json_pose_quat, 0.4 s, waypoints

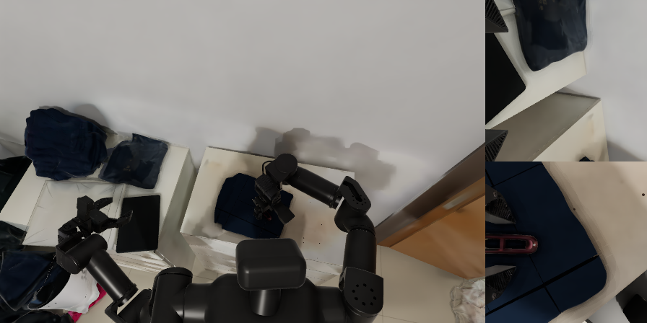R 383 -31 43, 0 -1 -100, -63 78 -1, 51. L 377 542 107, 70 -42 -57, -49 -87 4, 103. Camera -47 45 1243, 49 2 -87, 3 -100 0
{"right": {"position": [0.383, -0.031, 0.043], "rotation": [0.000, 0.335, -0.942, 0.003], "gripper": 0.051}, "left": {"position": [0.377, 0.542, 0.107], "rotation": [0.134, 0.861, -0.215, 0.441], "gripper": 0.103}}

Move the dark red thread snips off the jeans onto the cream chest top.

{"right": {"position": [0.382, -0.030, 0.040], "rotation": [0.000, 0.334, -0.943, -0.002], "gripper": 0.014}}
